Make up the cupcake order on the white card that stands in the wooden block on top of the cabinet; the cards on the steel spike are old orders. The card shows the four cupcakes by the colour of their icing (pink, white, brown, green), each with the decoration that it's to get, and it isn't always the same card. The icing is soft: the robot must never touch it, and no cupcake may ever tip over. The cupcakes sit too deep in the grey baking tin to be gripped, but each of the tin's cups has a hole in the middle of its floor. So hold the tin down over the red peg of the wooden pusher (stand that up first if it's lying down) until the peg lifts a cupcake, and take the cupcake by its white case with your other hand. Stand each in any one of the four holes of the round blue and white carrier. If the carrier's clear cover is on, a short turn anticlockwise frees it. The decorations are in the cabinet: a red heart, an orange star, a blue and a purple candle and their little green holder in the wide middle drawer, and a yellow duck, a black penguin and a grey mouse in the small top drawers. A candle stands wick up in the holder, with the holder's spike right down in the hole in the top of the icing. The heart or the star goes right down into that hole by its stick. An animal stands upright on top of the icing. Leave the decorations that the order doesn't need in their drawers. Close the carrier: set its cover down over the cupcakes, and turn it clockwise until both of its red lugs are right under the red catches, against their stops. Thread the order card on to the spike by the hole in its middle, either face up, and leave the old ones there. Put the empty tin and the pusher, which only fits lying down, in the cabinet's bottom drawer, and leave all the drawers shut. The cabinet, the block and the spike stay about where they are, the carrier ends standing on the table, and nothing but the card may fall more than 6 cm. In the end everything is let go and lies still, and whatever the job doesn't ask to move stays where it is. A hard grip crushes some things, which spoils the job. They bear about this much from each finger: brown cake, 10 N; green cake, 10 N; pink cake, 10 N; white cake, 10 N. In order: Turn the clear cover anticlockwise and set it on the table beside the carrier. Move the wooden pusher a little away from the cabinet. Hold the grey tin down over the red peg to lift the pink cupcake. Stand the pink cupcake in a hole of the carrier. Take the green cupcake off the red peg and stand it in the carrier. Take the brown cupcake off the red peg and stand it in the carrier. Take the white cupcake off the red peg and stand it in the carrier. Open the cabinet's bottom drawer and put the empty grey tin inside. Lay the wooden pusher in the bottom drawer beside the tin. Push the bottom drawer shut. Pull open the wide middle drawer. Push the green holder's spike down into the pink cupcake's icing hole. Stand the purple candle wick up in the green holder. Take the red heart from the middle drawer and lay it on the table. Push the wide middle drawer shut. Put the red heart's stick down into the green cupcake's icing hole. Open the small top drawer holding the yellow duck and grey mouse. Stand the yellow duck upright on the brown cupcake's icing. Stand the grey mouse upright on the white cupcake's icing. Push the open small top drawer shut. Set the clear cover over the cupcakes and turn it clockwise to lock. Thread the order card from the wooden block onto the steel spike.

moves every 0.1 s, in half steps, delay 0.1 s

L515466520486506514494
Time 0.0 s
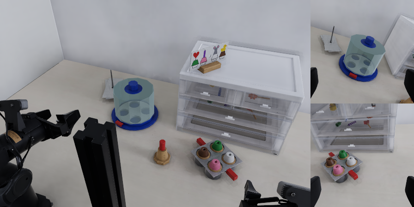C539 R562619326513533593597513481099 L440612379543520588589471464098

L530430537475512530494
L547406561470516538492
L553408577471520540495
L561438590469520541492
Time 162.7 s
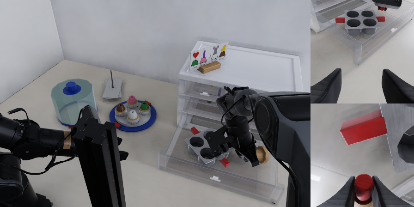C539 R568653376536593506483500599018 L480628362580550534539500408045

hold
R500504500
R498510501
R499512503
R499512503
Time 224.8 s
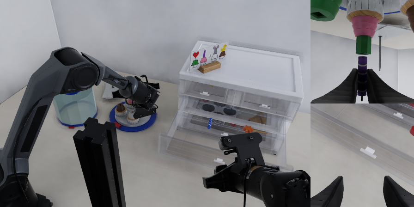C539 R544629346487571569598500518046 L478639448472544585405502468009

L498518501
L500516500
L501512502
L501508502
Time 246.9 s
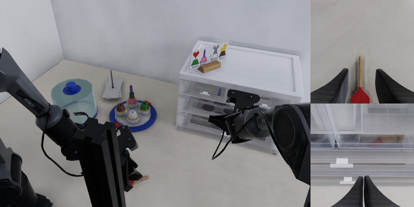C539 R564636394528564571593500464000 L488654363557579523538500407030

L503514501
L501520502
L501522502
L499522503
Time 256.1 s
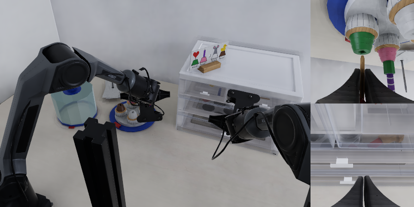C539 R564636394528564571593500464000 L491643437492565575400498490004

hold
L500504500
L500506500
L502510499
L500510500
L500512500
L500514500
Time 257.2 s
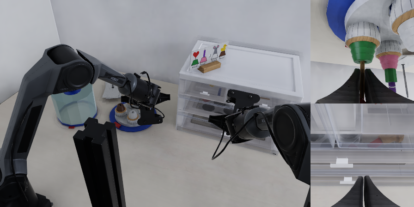C539 R564636394528564571593500464000 L491646438492565575400498490004

L499506498
L500504500
hold
hold
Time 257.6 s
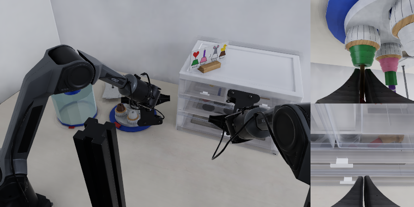C539 R564636394528564571593500464000 L491647438492565575400498490004

hold
L500502500500500500532
L500502500500502500532
L499500498500500500522
L497500499500500500505
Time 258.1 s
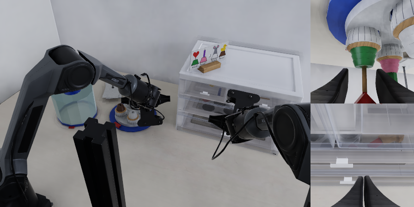C539 R564636394528564571593500464000 L491648438492565575400499491032

L498498501
hold
hold
hold
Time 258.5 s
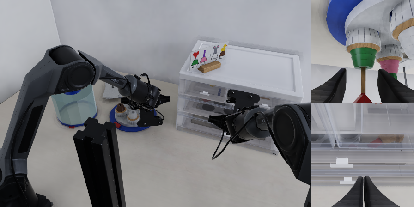C539 R564636394528564571593500464000 L491648438492566575400498491035

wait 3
R479478511510490509514 L502476484
R455458523519482520510 L503456466
R438450517518476529514 L503436455
R432454504512472534507 L505426448499496498500
R444466475494476533513 L499432455495486489500
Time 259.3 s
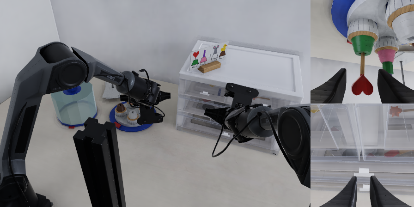C539 R557630397514559579596512474016 L491641434493565575400500491035

R454476452479480533510 L494440459492476482500
R458488457475482523512 L489462468487460469500
R470494469477490512508 L495478478492470475500
R489494485480500499500 L499488487496482484500
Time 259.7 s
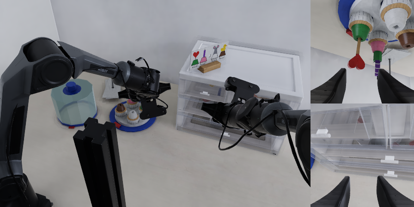C539 R549625392494566575595527483032 L490633428490570571403509477035

R491482484475502493500 L497490488495474476500
R479468507476506484506 L496488484490456461500
R465460525477506477506 L492486482487442447500
R462460539490516471509 L490486480485436443500
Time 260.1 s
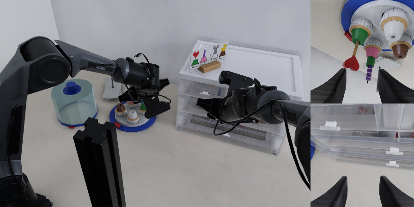C539 R545622391497574567596521481038 L490632425489574566410521461035

R466470544499522466506 L486488482483434444500
R474478541511526469507 L488490481483434442500
R481480538519526473505 L491490482485434441500
R491486530519522479500 L492490482485434441505
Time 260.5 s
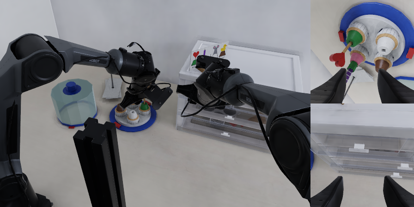C539 R537615398515572568596505473047 L487632422491583555440539431035

R498490522515518485500 L494492481485436441505
R503496514507512491500 L493494479483436442500
R507500506502508495500 L496496480484438440500
R508502503 L499496481484438440500
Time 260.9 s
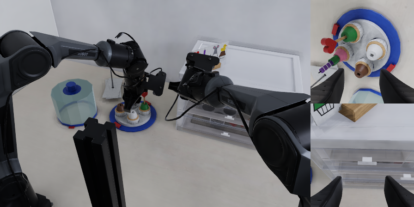C539 R535613401524565572594502467049 L484630419497589546482544412039

R507504501 L499494481484436440500
R507504501 L499494483484436440500
R507504501 L499492483484436440500
R505504502 L500492485486436439500
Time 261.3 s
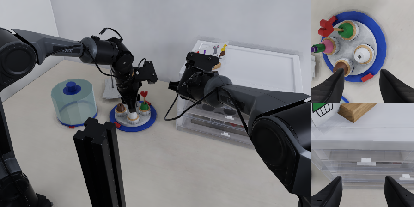C539 R535613401525565572594501466049 L482630416510592539527535410039

R503502501 L502490484486436439500
L503490486487440443505
L503488490488444449505
L504488494491458458500
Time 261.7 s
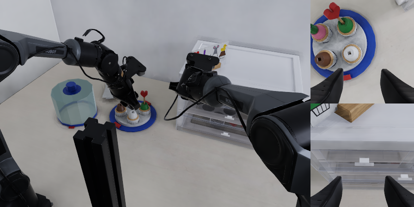C539 R536614402527565571594500465049 L480630413523590537564515424042

L506490498495468467500
L506490500498482479500
L508492503499490487500
L506492504501494493500
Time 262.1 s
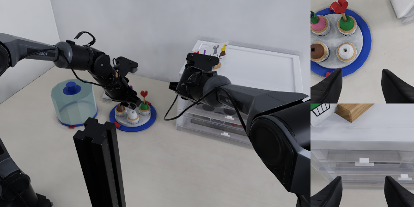C539 R536614402527565571594500465049 L480630411530588538576502435044

L507492506502496495500
L507492506502498495500
L508492503502498495500
L506492504
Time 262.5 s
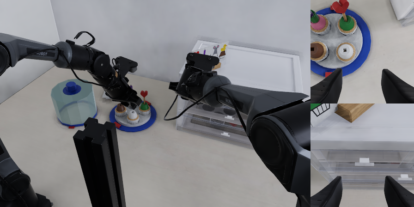C539 R536614402527565572594500465049 L480630412530587538577501436044

L505494502
L503496501
hold
hold
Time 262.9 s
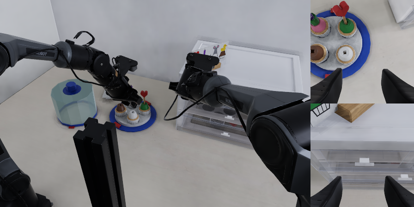C539 R536614402527565572594500465049 L480629412531587539577500437044

hold
hold
R508512514500498500500
R512520525
R514524529
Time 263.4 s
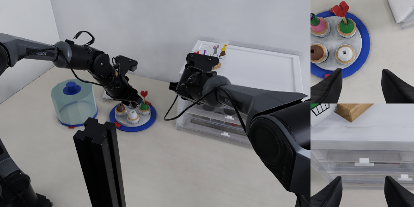C539 R536614402527565571594499465049 L481629412531587539578500437044

R511520528503496501495
R508514525503496501495
R507512523
R508510518
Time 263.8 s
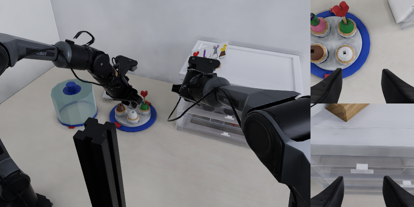C539 R538618406527565571594498466045 L481629412531587539578500437044

R507510517
R505506513
R503504514
R504506516
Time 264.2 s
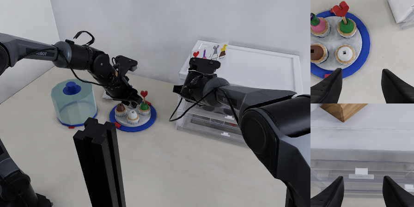C539 R539620408527565571594498466045 L481629412531587539578500437044

R503504514
R504502509
R502500506
R502498506
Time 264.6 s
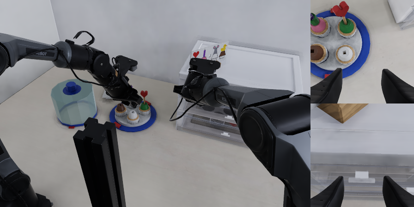C539 R540621409527565571594498466045 L481629412531587539578500437044

R502498504
R502498504
R500498504
hold
hold
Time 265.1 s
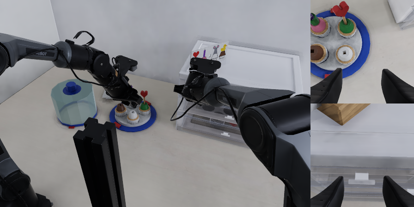C539 R540621409527565572594499466045 L481629412531587539578500437044

R501500502501498502476
R501498502501498502476
R500500500500498500488
R502500499500500500493
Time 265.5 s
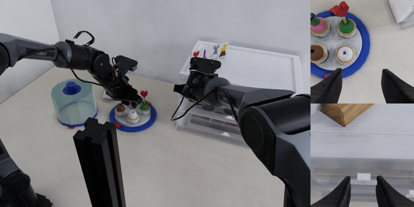C539 R539621410526564572594500467029 L481629412531587539578500437044

R502500499500500500493
R501500497500500500493
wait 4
R490502471
R481504443
R481504449
R478502440
